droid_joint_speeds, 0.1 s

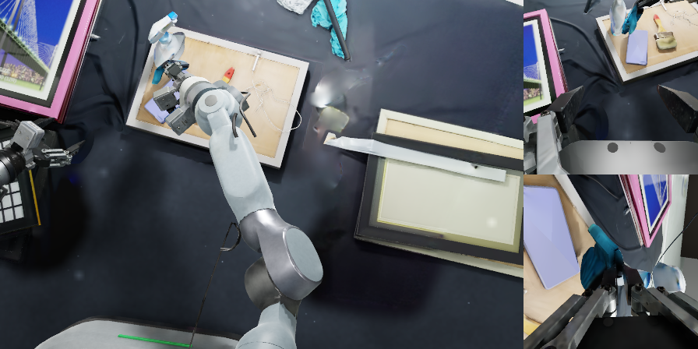R joints -22 86 -22 39 -61 19 -16, 672 88 160, 52 58 -62, 42 46 78, 9. L joints -10 -21 95 -101 -78 -5 -11, 469 267 226, 63 -33 -70, -47 -88 0, 89. Camera 290 -197 1246, 13 2 -99, 13 -99 0

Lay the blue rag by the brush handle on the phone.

[-0.35, -0.29, -0.02, 0.58, -0.01, -0.16, -0.07, 1.00, 0.00, 0.00, 0.00, 0.00, 0.00, 0.00, 0.00, 0.12]
